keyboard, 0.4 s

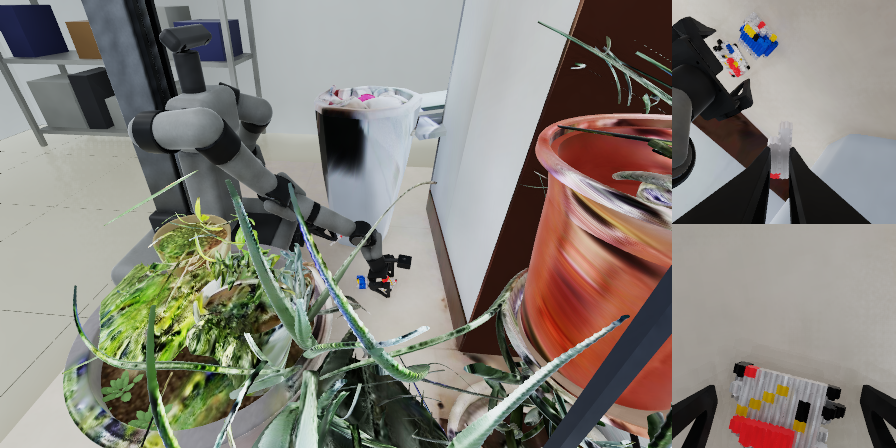R 180 801 805, 44 90 -5, -26 7 -96, 89. L -9 675 902, 66 74 -10, -48 52 70, 12. Camera 818, 0 56 83, 100 0 0

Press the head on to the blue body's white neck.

R> a2 f1 w2 L> x5
